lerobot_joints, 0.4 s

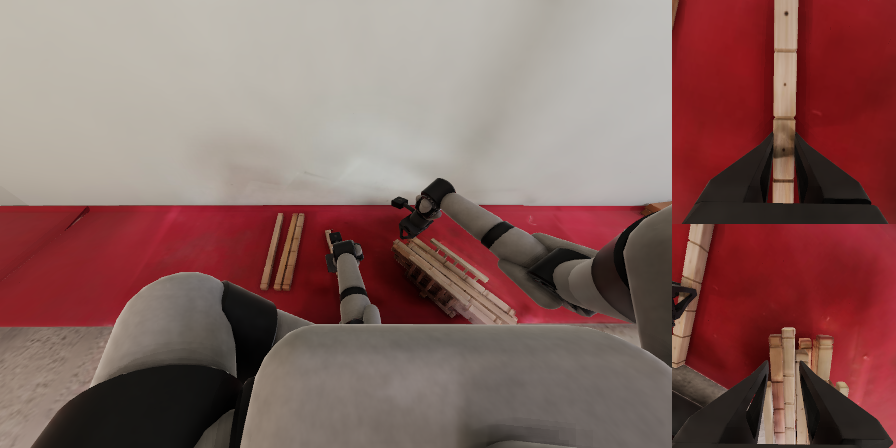R joints -27 32 -30 -93 8 72 -35, 556 -200 162, 19 15 -97, 61 -80 0, 37. L joints 21 -37 1 -88 -29 53 13, 512 50 24, 39 10 -91, 24 -97 -1, 23. Torso joints 16. Base. Camera 65 60 718, 70 0 -72, 0 -100 0
{"right_j1.pos": -27.3, "right_j2.pos": 32.0, "right_j3.pos": -30.2, "right_j4.pos": -93.2, "right_j5.pos": 7.6, "right_j6.pos": 72.5, "right_j7.pos": -35.2, "right_grip.pos": 41, "left_j1.pos": 21.2, "left_j2.pos": -37.1, "left_j3.pos": 1.0, "left_j4.pos": -88.2, "left_j5.pos": -28.7, "left_j6.pos": 52.8, "left_j7.pos": 13.0, "left_grip.pos": 26, "t1.pos": 15.9, "forward.pos": 0.0, "left.pos": 0.0, "turn_left.pos": 0.0}

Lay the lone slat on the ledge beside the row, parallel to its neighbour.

{"right_j1.pos": -27.3, "right_j2.pos": 32.0, "right_j3.pos": -30.2, "right_j4.pos": -93.2, "right_j5.pos": 7.6, "right_j6.pos": 72.5, "right_j7.pos": -35.2, "right_grip.pos": 42, "left_j1.pos": 15.8, "left_j2.pos": -31.7, "left_j3.pos": 0.6, "left_j4.pos": -93.9, "left_j5.pos": -28.7, "left_j6.pos": 62.5, "left_j7.pos": 4.4, "left_grip.pos": 0, "t1.pos": 15.9, "forward.pos": -0.2, "left.pos": 0.0, "turn_left.pos": 0.0}
